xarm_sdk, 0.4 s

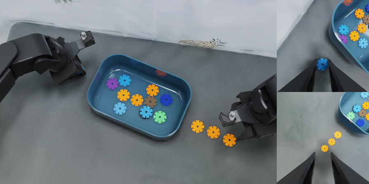R 367 -174 99, -26 34 -90, 88 46 -8, 38. L 489 219 32, 20 -40 -89, -83 -55 6, 29. Camera 100 10 1030, 33 5 -94, 15 -99 0
right.set_servo_cartesian([367.3, -173.6, 99.1, -174.7, -25.0, 115.5])
right.set_gripper_position(319)
left.set_servo_cartesian([489.2, 219.5, 31.6, 176.0, -26.5, -54.9])
left.set_gripper_position(250)

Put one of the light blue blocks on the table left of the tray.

right.set_servo_cartesian([367.4, -173.6, 99.2, -174.7, -25.0, 115.5])
right.set_gripper_position(322)
left.set_servo_cartesian([482.0, 211.3, 18.2, 174.7, -25.7, -55.2])
left.set_gripper_position(210)
